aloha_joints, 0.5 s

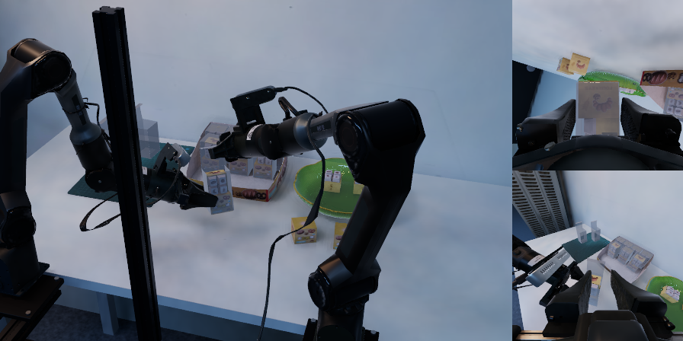R joints 43 73 -37 2 -7 -7, 275 -29 226, 62 63 -46, 73 -69 5, 30. L joints -30 104 -24 34 -57 -24, 258 17 101, 42 -81 -40, 80 54 -25, 47. Camera -732 -358 803, 82 23 -52, 26 -96 0
[-0.530, 1.818, -0.410, 0.602, -0.991, -0.421, 0.47, 0.752, 1.279, -0.644, 0.039, -0.129, -0.125, 0.30]

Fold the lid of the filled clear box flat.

[-0.317, 1.995, -0.525, 1.083, -1.077, -0.219, 0.37, 0.675, 1.430, -0.986, 0.373, 0.468, -0.492, 0.00]
